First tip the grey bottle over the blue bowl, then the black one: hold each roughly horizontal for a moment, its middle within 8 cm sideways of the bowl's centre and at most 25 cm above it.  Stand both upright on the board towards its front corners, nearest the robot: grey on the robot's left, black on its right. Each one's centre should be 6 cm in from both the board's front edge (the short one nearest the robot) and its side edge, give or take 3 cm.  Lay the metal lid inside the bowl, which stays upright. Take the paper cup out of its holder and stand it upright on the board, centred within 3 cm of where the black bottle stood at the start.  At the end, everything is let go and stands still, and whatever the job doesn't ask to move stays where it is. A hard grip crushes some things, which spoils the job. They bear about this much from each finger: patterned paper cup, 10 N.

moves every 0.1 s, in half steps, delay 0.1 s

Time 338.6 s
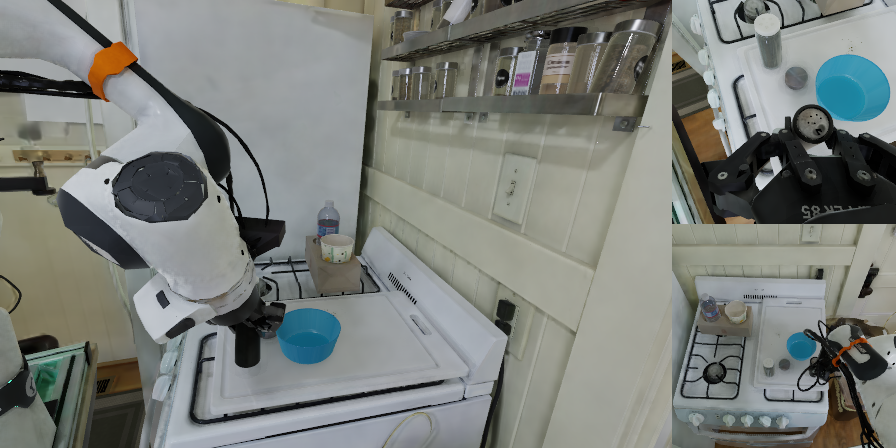C518 R472587367505580560600501490038e372465321

R515544500
R520540498
R521530494
R521522492
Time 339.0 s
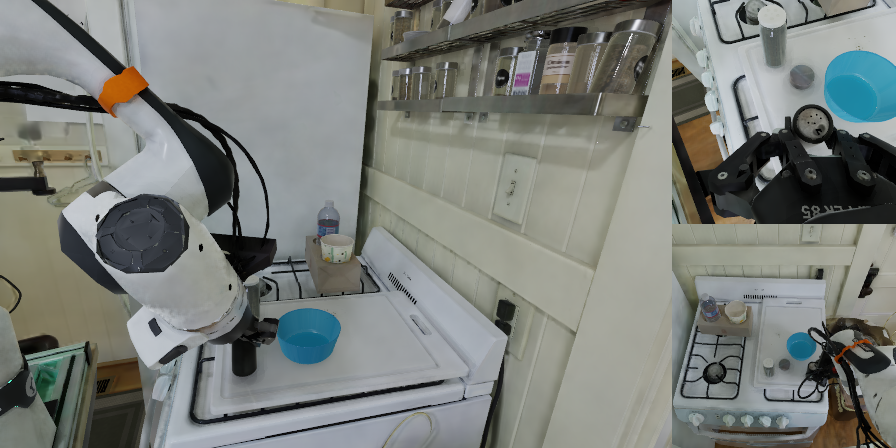C518 R470593369506576564600500490038e377465321

R522512490
R524508491
R522508490
R522508490
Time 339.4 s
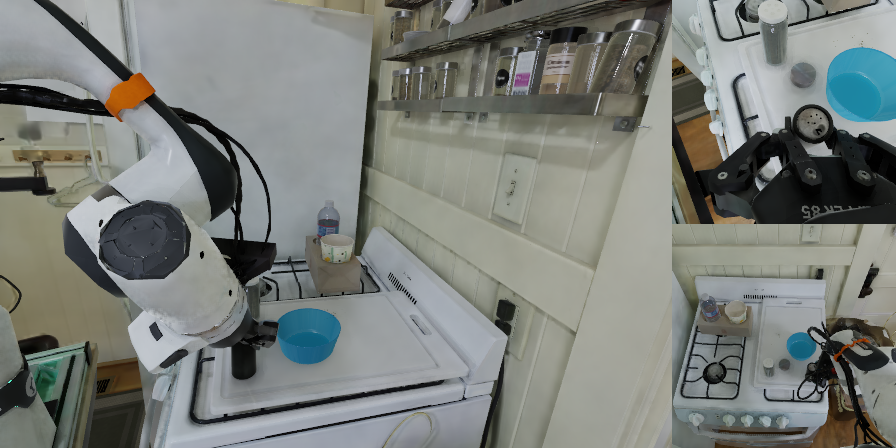C518 R469594369506577564600500490038e378464321

R520508489
R518508491
R515508492
R508508494
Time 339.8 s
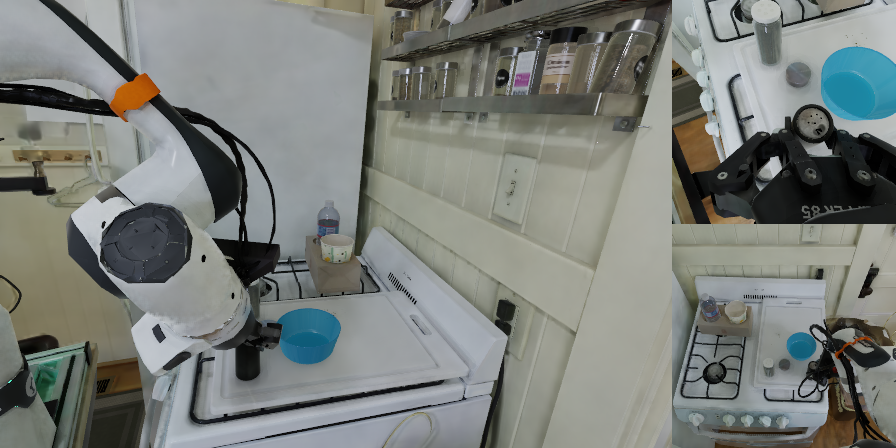C518 R472594369507576564599500489038e380464322

R504508495
R497508497
R495508496
R494508498
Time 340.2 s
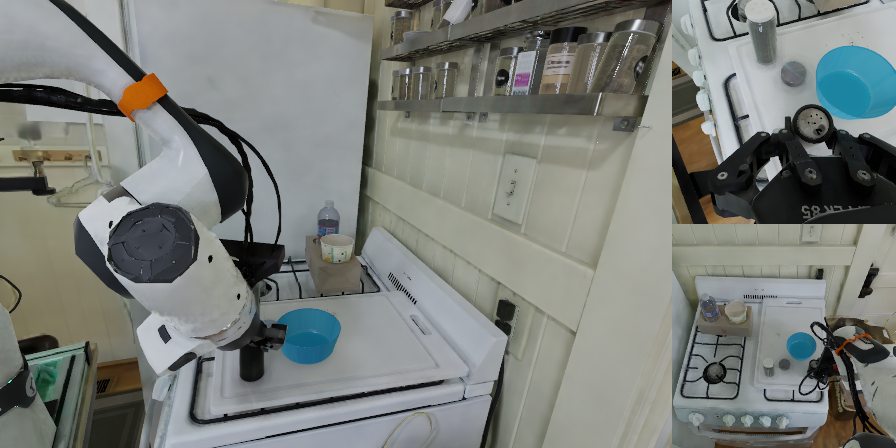C518 R473594368508576564599500489038e381464323

R494508498
R494508498500498500532
R492508498500498500532
R492508498499498502532
R494502500499500502524
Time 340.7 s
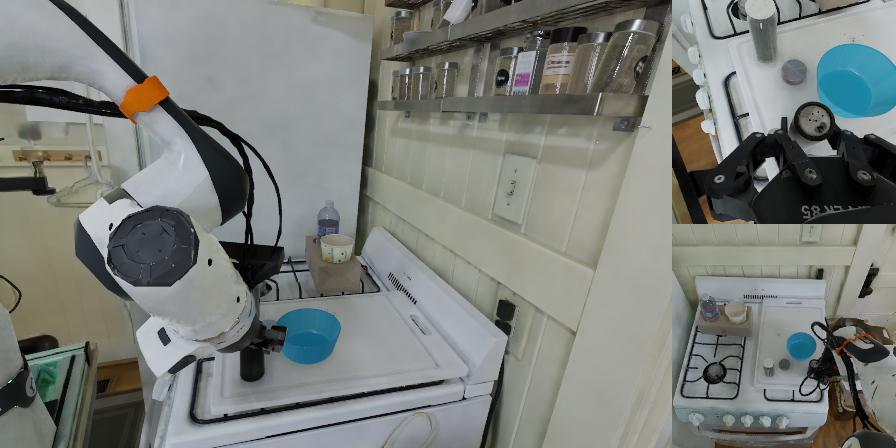C518 R473596368507577564599500489051e382464323

R499494504502500501515
R500488506503500499507
R500488506
R500490506
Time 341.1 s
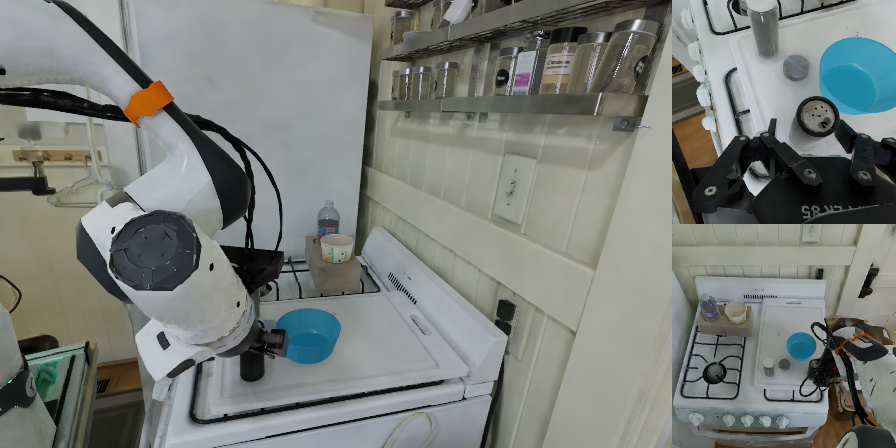C518 R472597367506577563599501489071e383464324

R498490506
R498490506
R498492506
R497494503
R495498503
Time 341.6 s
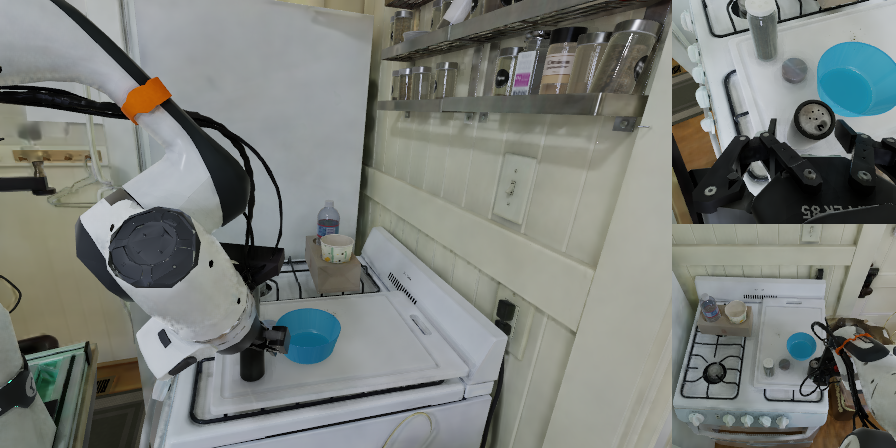C518 R473596368507577564599500489071e382464323

R493478496497496501516
R491458489495492503516
R491424481489484503513
R498396474483480501505
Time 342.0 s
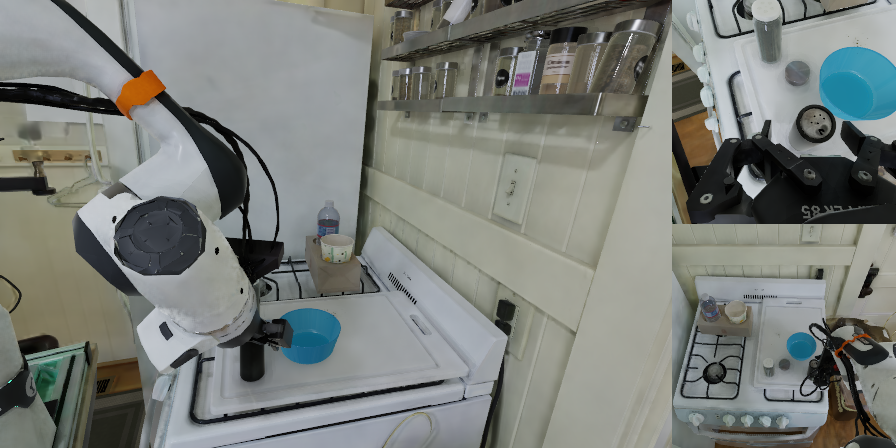C518 R472594368505577563600500492082e381464323

R500402492475470499500
R503420511468460496500
R501458536463454497480
R504488549459450498480
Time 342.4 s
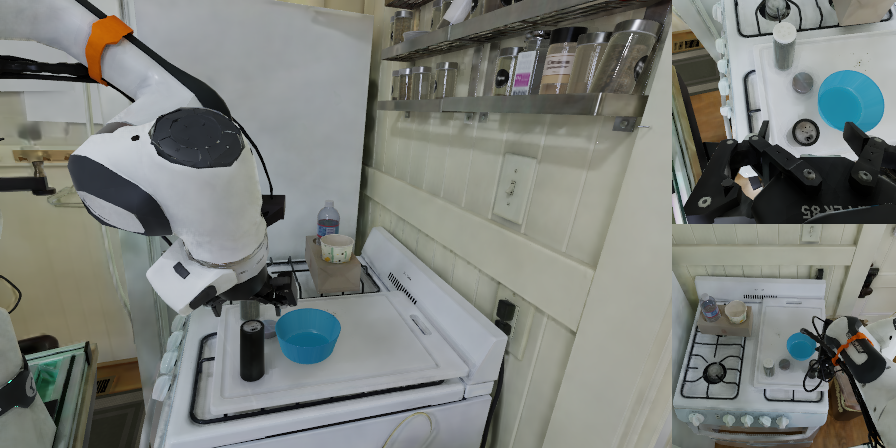C518 R472578369496584554599498511085e370465321

R507508559458448495483
R512518562456448493492
R515524565457448491500
R520524565458448487500
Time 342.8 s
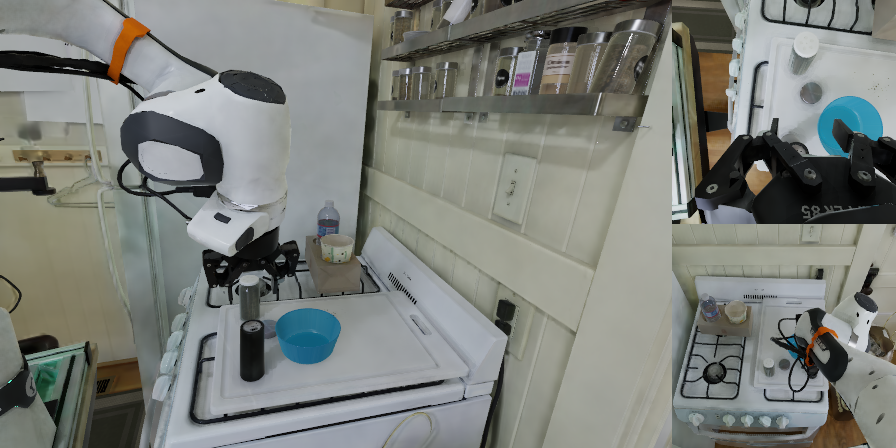C518 R470577379489593535593497537066e373464326

R524528564459446483500
R526530565462446480500
R528542559467450477500
R528550553470452476500
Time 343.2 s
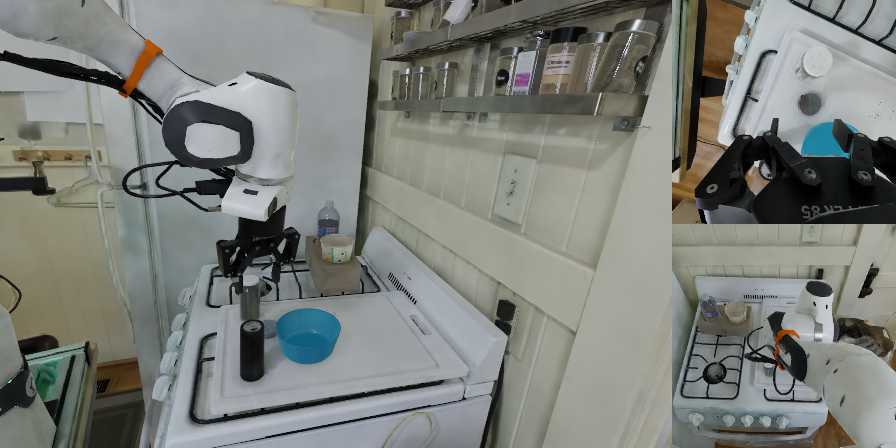C518 R470579389491599513578499562066e379463332

R525554533478464483500
R523552520483476486500
R520538508490486493500
R518526501494492494500
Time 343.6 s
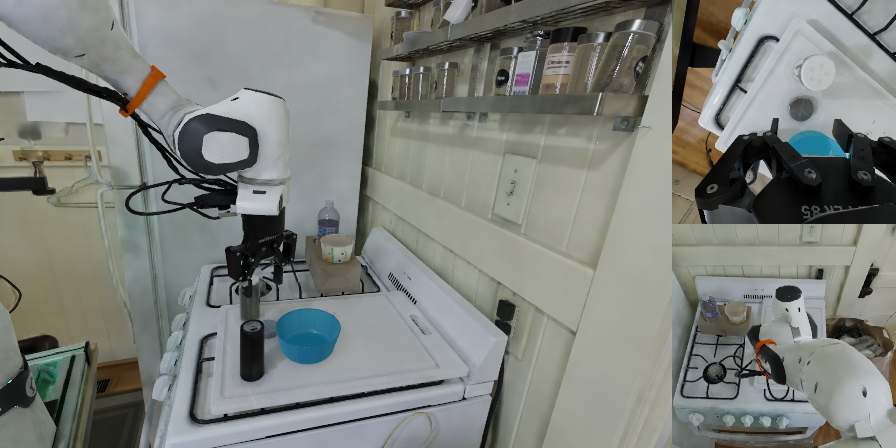C518 R472585394498600502566500575066e383462337

R514516502497496497500
R514512502
R512510502
R512510502
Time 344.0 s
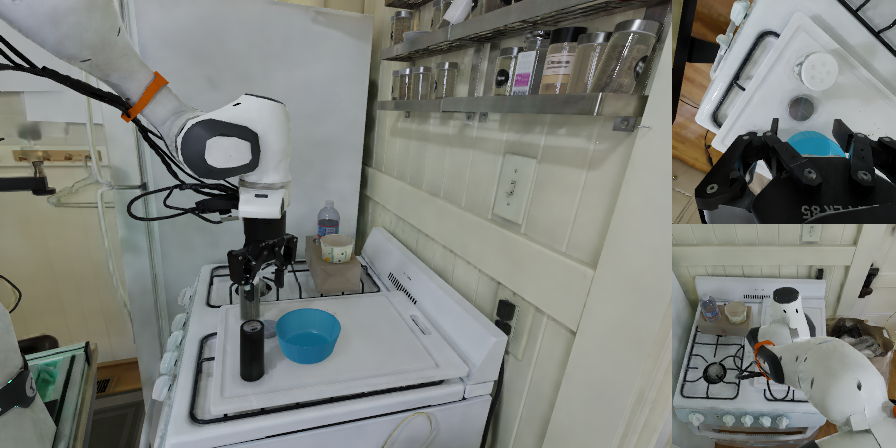C518 R472586394499600501564500576066e384462339

R510510501
R508508502
R506504502
R504500501
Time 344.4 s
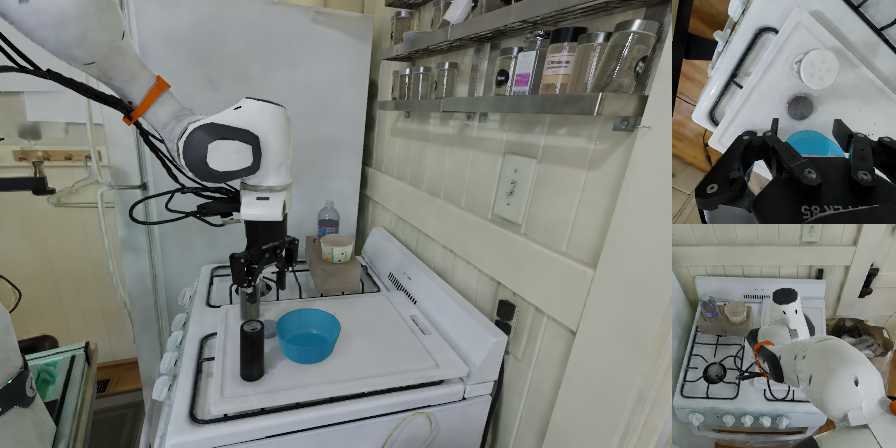C518 R473588394500600500564500577066e385462339

R504498501
R502496501
hold
hold
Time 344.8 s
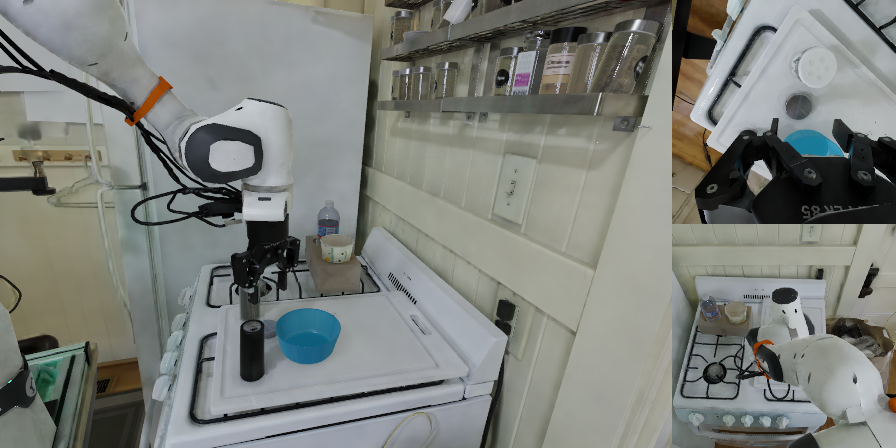C518 R474588394500600500564500577066e386462340

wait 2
R498520499
R498542499
R498564499
R496582499
R494586498
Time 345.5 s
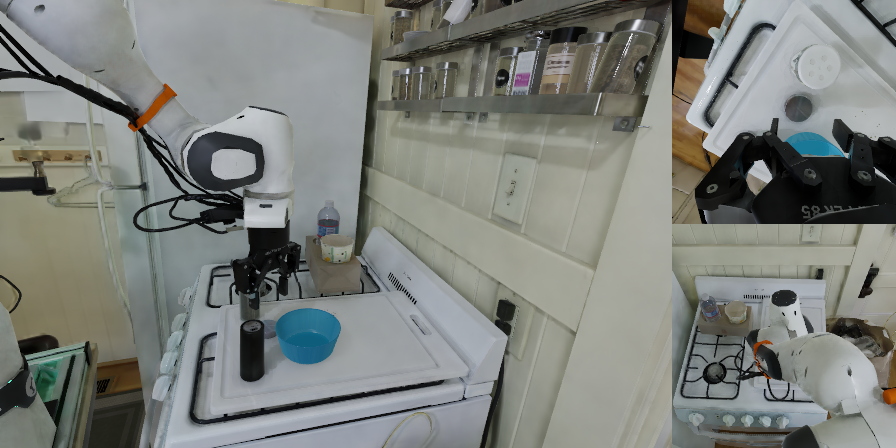C518 R474592394500600500564500577066e389462342

R494582498
R494566500
R496550501
R495530503
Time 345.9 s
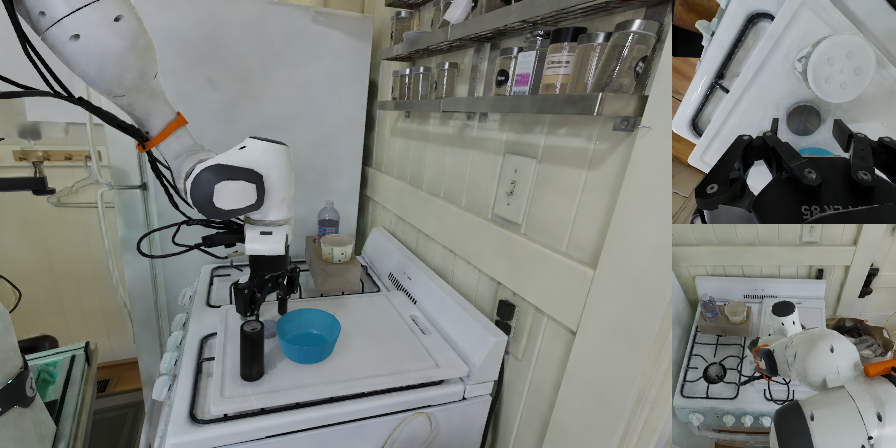C518 R474603394500600498564501577066e396463347

R493516502
R493506502
R493502502
R493502502504500499460
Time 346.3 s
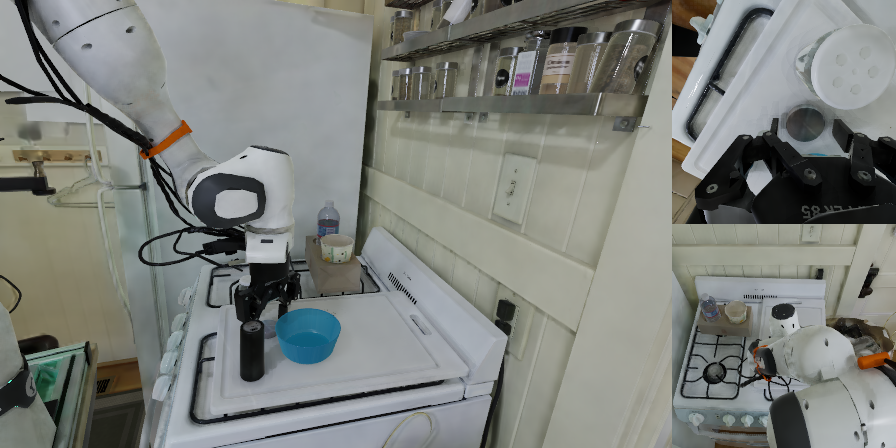C518 R474606394500600498564502577066e398464349

R493502502504500499460
R493502502504500499460
R493500502502500501460
R494498500502500501460
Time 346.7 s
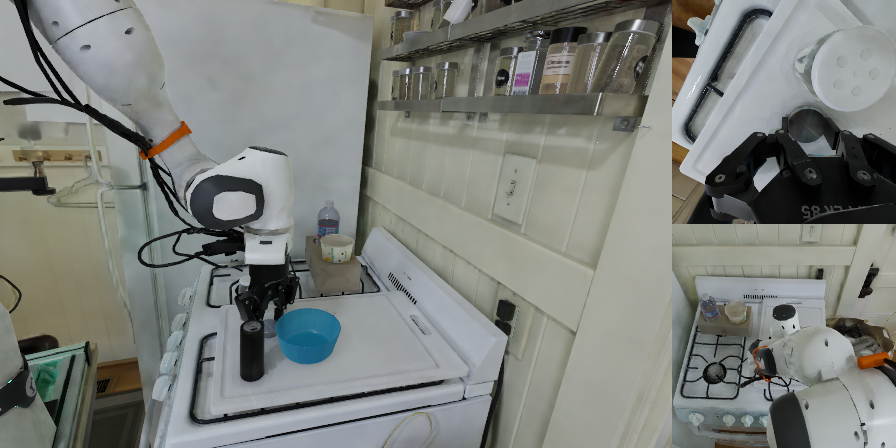C518 R474606394500600499564501577045e398464349

R494500500502500501460
R494500498500500500460
R494500498500500500460
R494500498
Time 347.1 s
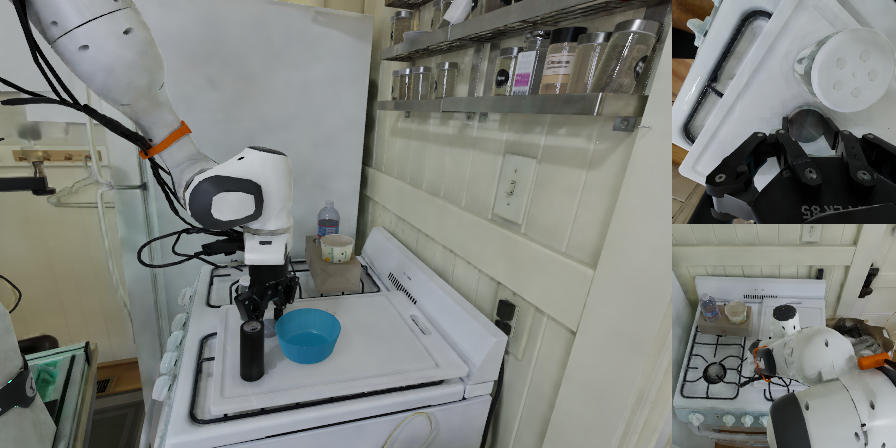C518 R474606394500600500564500577044e398464349

R497500497
hold
hold
R496476501
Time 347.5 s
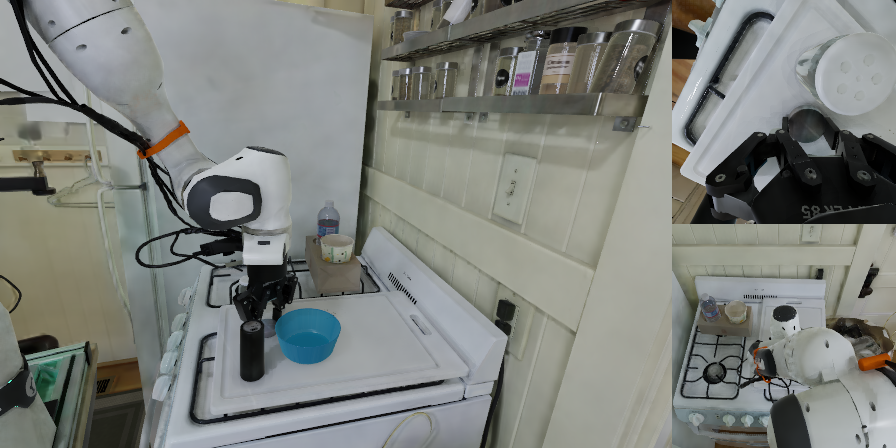C518 R473606394500600500564500577044e397464348

R492452504
R487414507
R485380508
R513372493
R543376478498506499490
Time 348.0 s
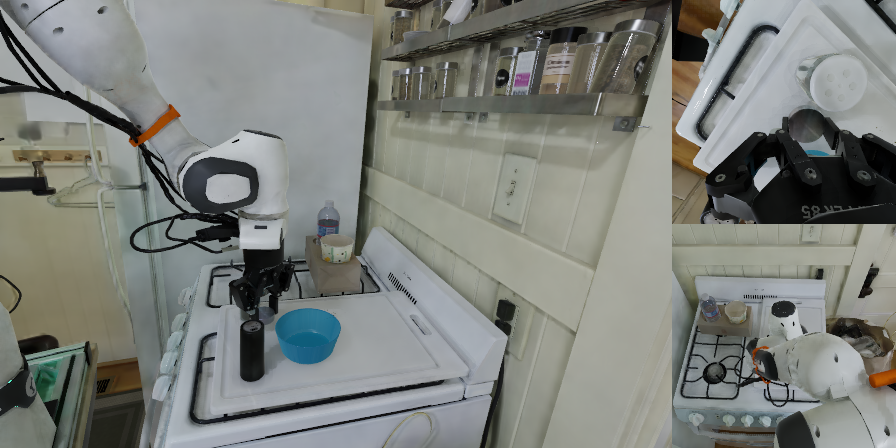C518 R471597395499600501563500578044e391463344

R579414455498510499490
R609452437496510499490
R620492428494508500490
R622520429493506502490
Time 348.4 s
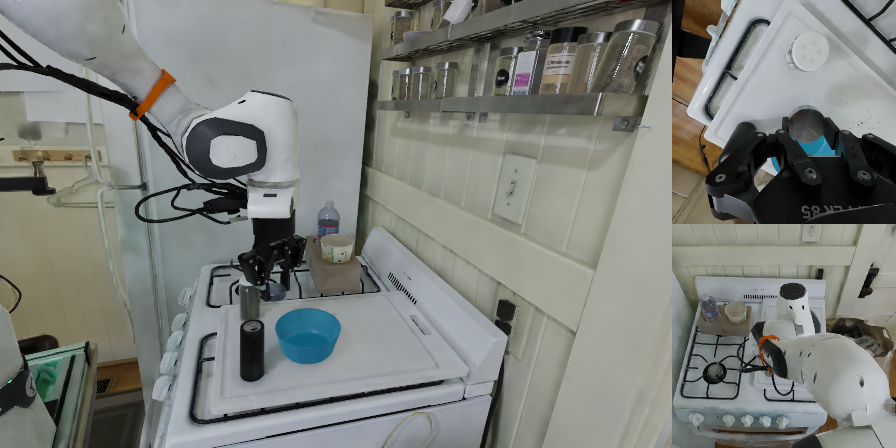C518 R479584391501600504566496575044e386462339

R600554447491504503490
R580576466492502504490
R555582484493500502490
R542578494
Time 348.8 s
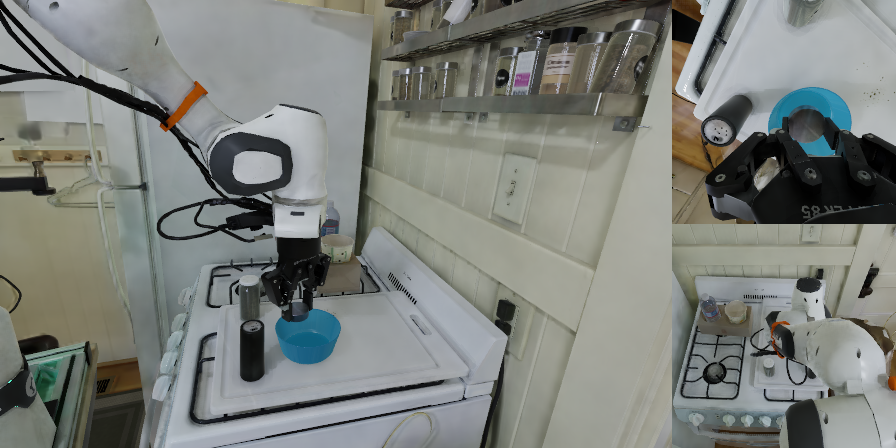C518 R490591384500600502568499574044e395463344

R534562498
R532548499
R529538501
R527532500
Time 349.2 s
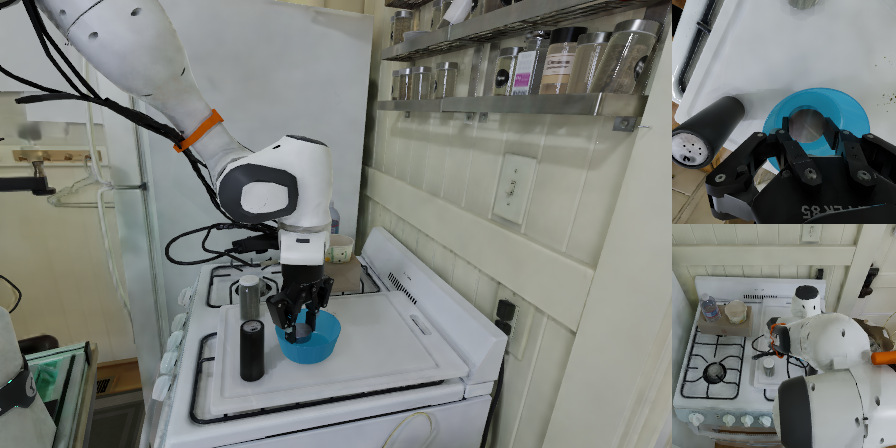C518 R491600383500600500567500574044e402465348

R525522499
R525512499
R523506501
R523502501
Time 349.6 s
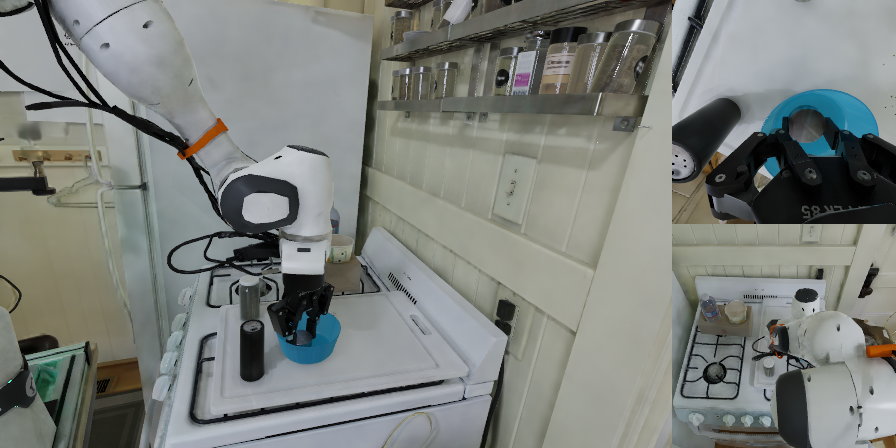C518 R491604383499600500568501574044e405465350

R523500501
R523500501
R521502500
R518502497
R511504497
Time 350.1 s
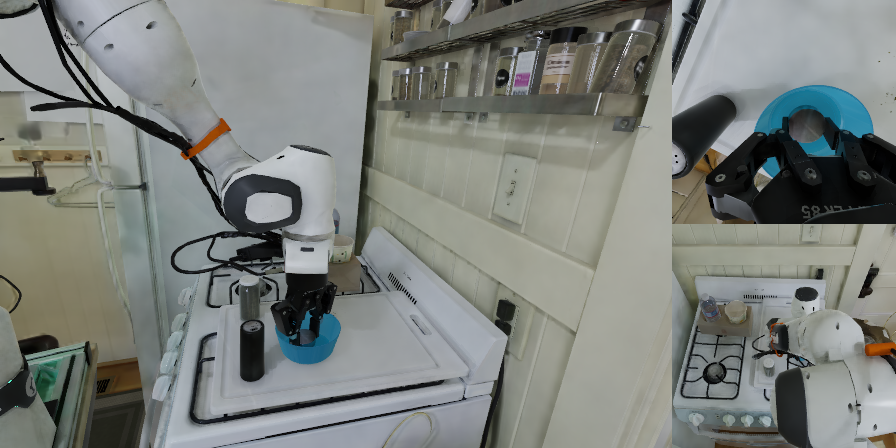C518 R493604383500600500567500574044e406466350

R505502497
hold
hold
R496496501
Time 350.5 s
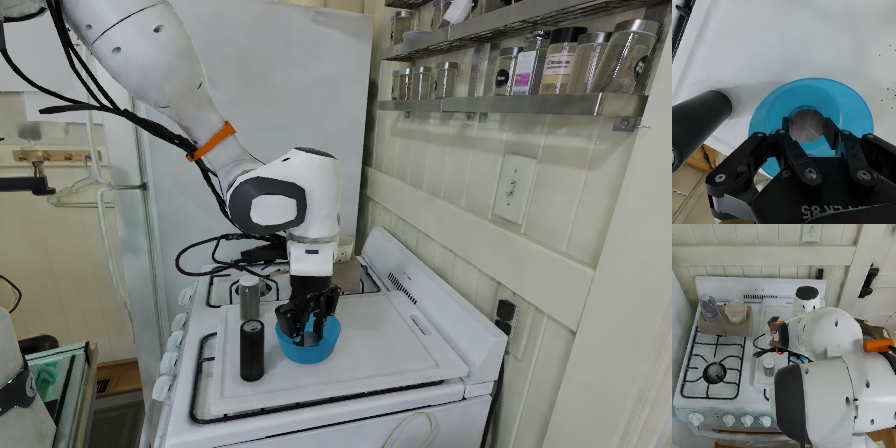C518 R495604383500600500567500574044e407466351

R496496501
R496496501
R496496501
R496496501
R496496501
R496496501
R496496501
R496496501
R496498499
R496498499
R496500499
R496500499
R496500499
R496500499500502500514
R496500499500502500513
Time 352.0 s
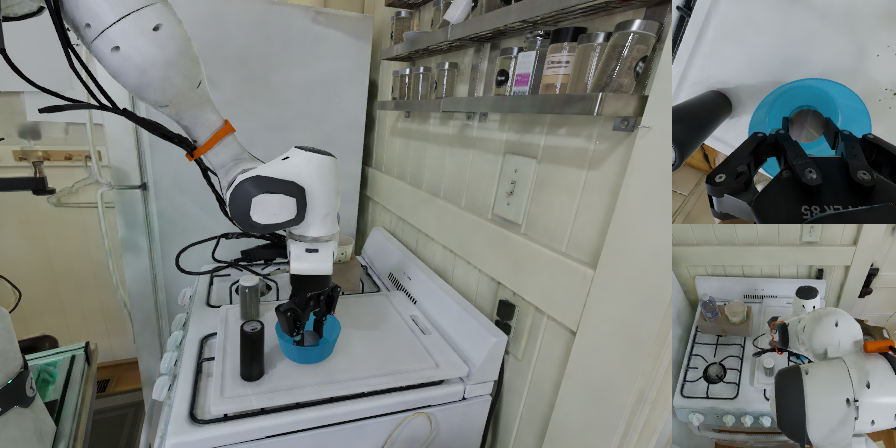C518 R495604383500600500567500574044e407466351

R496500499500502500513
R498500499500502500506
hold
hold
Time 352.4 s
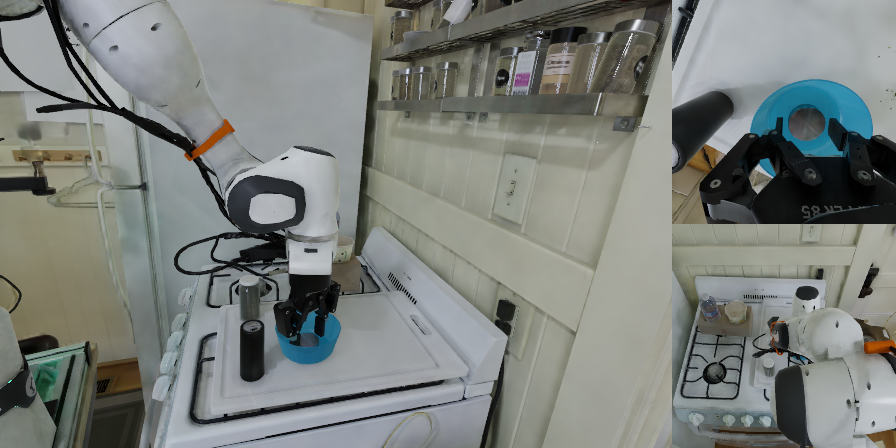C518 R494604383500600500567500574057e406466351

hold
hold
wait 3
R500476500
R500450500
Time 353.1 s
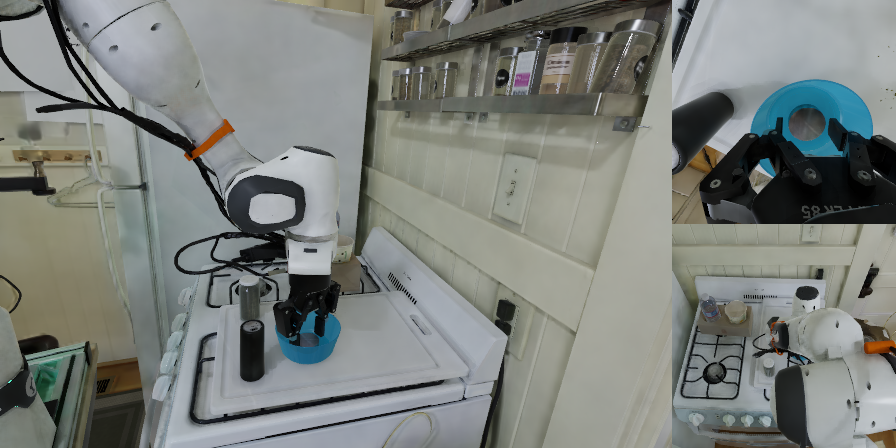C518 R494604383500600500568500573057e406466350

R502412507503502503500
R506382514506506506500
R513392540518518516531
R518414562528530525531
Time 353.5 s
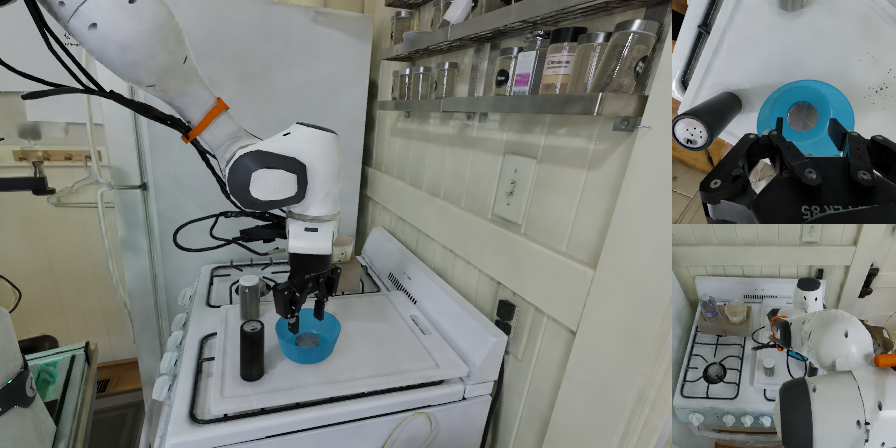C518 R493593385497600502570500571058e401464347

R524450579537536530527
R531480583540538533518
R537500585542538532510
R543510584543536530500
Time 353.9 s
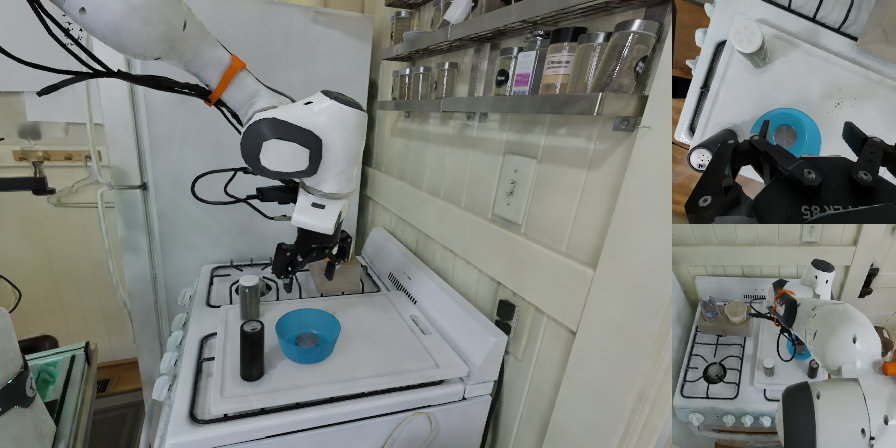C518 R493582397486596525583498555086e400464347

R546510583544536526500
R546508583547536525500
R546506583548536521500
R544504583549536517500
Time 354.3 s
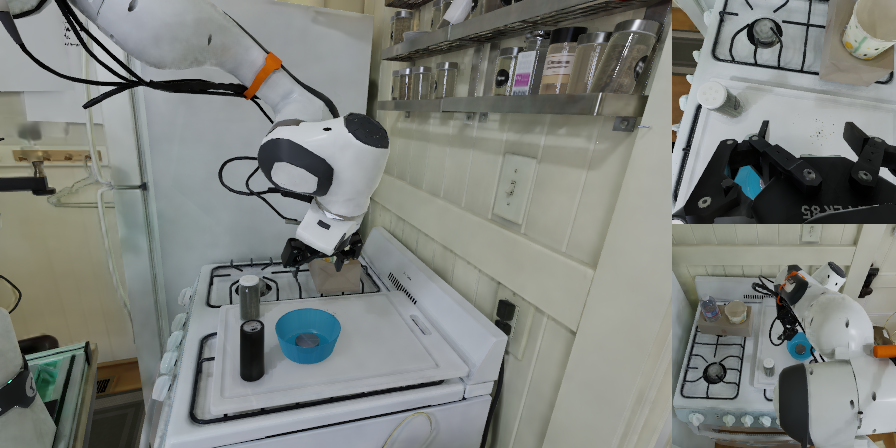C518 R496581410481584552594500535087e407466350

R541504584550536513500
R539506585551538510500
R537510585550538507500
R533514583551538505500
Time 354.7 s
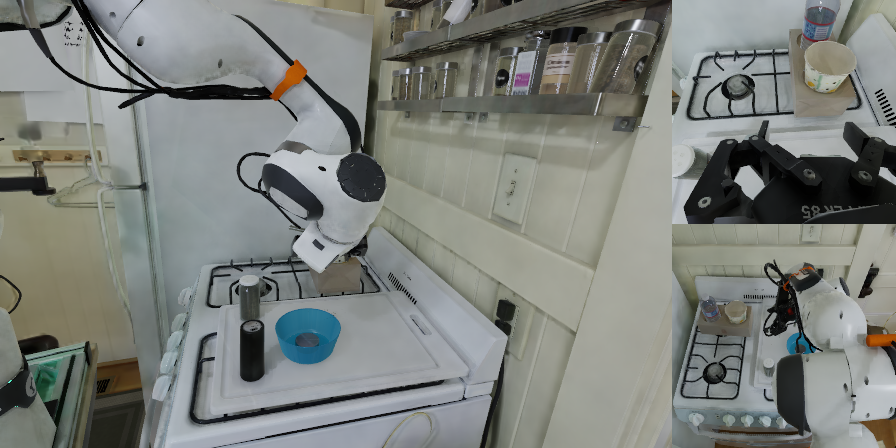C518 R500578425488563576599500515087e412468352

R530522580546536500500
R528528578542536498500
R523534561530528497500
R518538543520520496500
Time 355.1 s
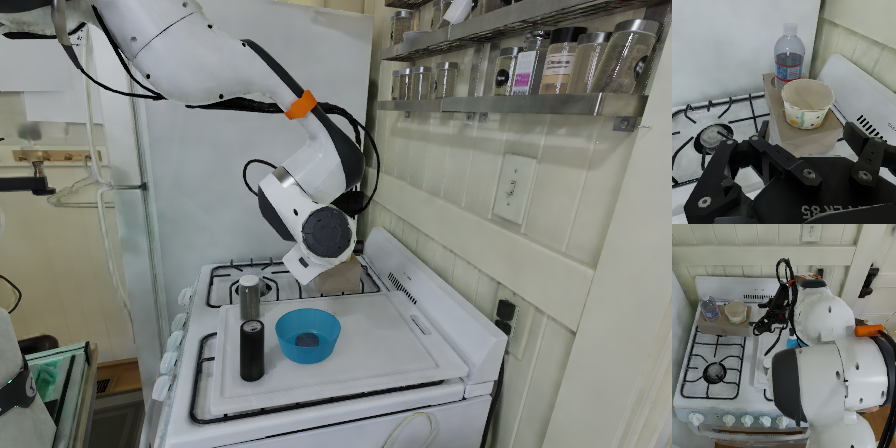C518 R503577439504540591600501495087e415470355

R514532521509510497500
R513526506503504497500
R511522499
R511520497
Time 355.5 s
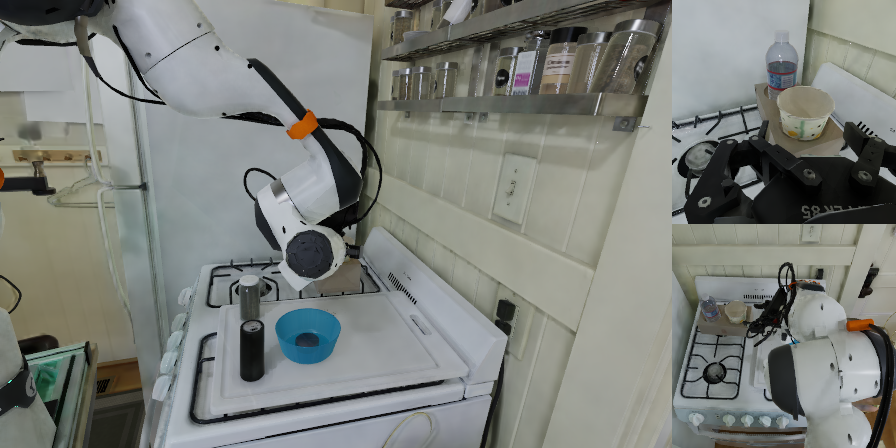C518 R504579443510534594599501489087e418472357

R511520497
R511520497
R511520497
R509516499
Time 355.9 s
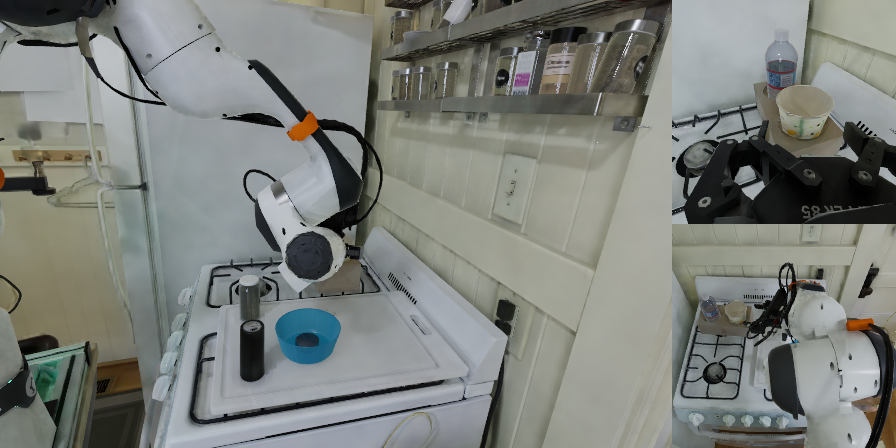C518 R504580443510534593599501489087e418472357

R508510500
R506504502
R504498501
hold
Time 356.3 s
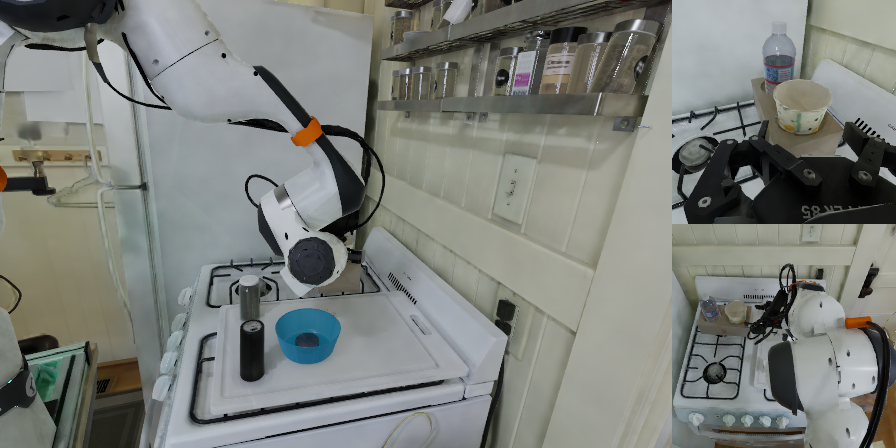C518 R505582443511534593599500489087e420473358

hold
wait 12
R500504515
R501510530
R503516545
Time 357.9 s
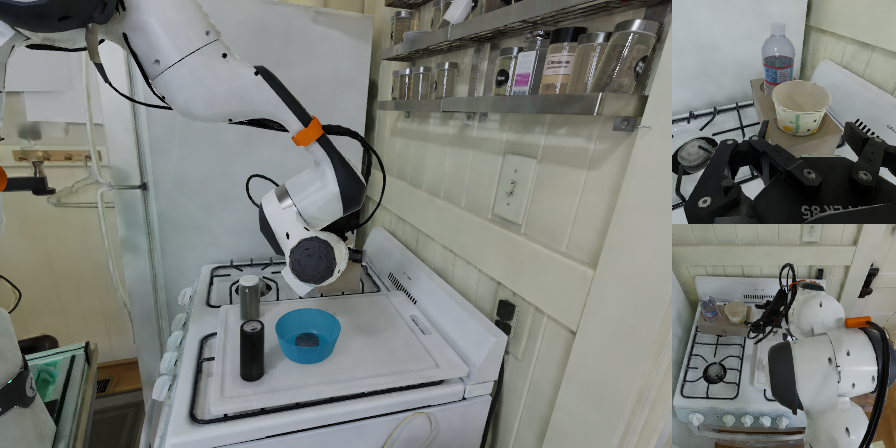C518 R505582443511534593599500489087e420473358

R507522559
R512530564
R517538566
R520540565
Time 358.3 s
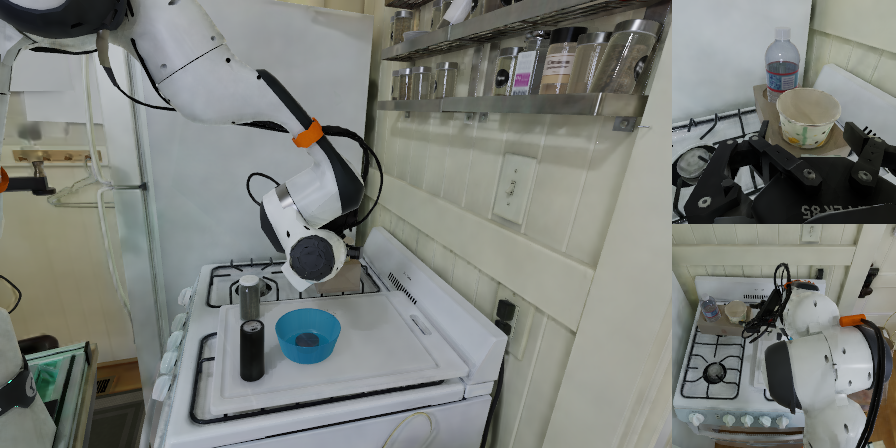C518 R504582450510533594599501489087e421474360

R522540563
R523538555
R521534548
R519528535
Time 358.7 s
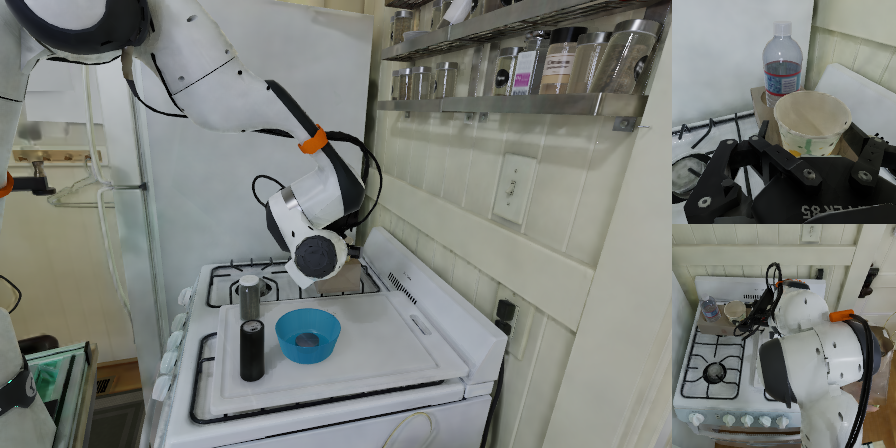C518 R505585457509533594599502490087e424477364

R516524524
R514520517
R513518512
R513518512497502497495
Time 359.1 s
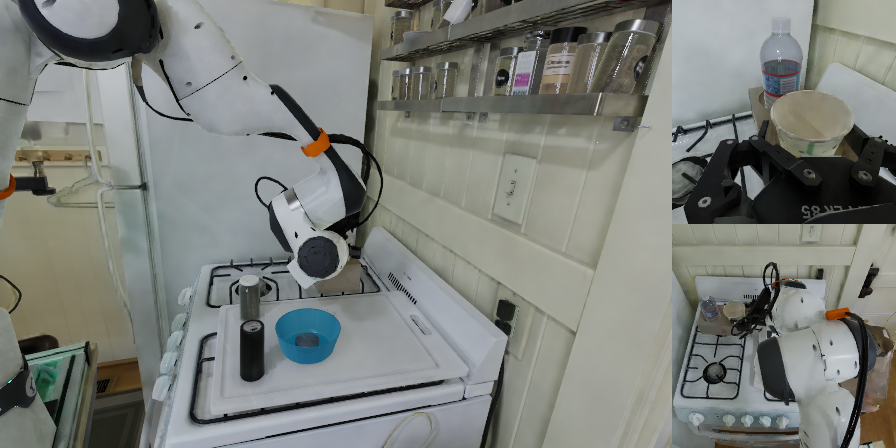C518 R506586459509533594599502490087e425478365

R511518512497502497495
R509516511497502497495
R505512510
R503506505
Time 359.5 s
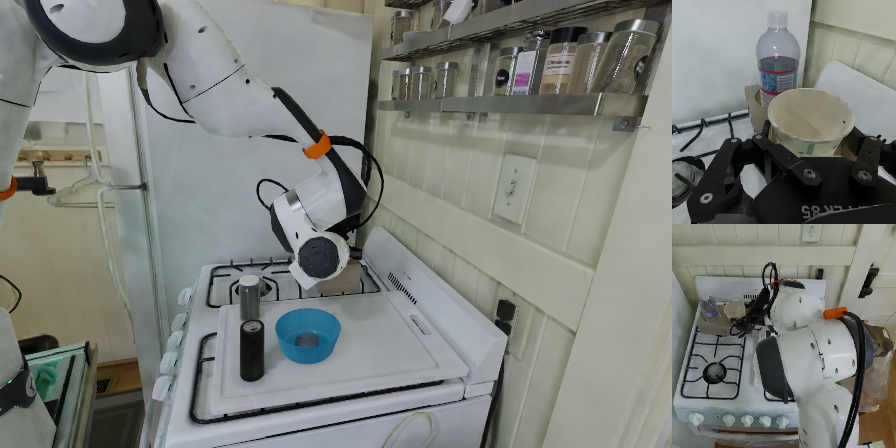C518 R507587460510534594599501489082e426479366

hold
hold
R501498498
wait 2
R499486497
R499474497
R499454497
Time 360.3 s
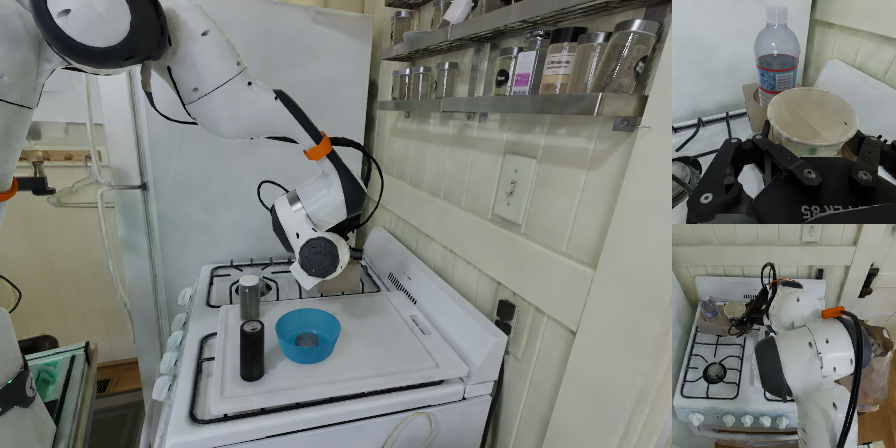C518 R507588461511534593599500488082e426479367

R497436495
R494410494
R489394495
R485394493
